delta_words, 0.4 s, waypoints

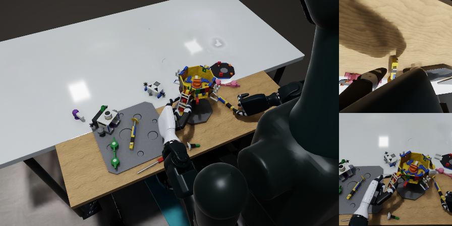R 275 868 731, -49 75 45, -71 -5 -70, 28, tips -30 56 214, -22 101 207, -28 67 143, -46 80 131, -69 89 130. L 53 735 653, 49 -10 87, -87 4 49, 31, tips 7 67 219, 1 118 214, 16 73 153, 34 84 140, 58 94 142. Camera 901, 0 78 63, 100 0 0

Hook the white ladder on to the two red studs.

R right 0 tipaway 0 close 3t500500500i500500500 L left 1 down 3 near 1 tipnear 1 close 31t500500500
